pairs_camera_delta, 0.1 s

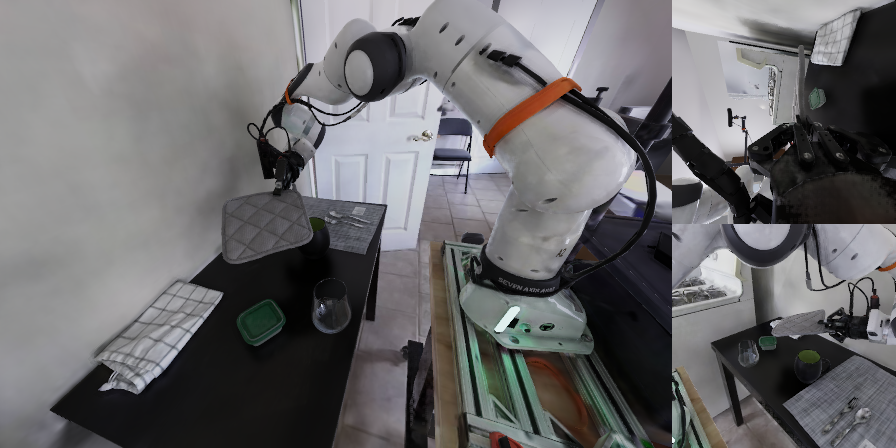R -161 -83 648, -9 71 -70, -2 70 71, 9. Camera 481, -4 -84 -54

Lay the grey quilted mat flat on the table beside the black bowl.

position x=-37 y=+13 z=-16 rotation rx=+5.5 ry=-2.4 rz=-0.2 grip=-9
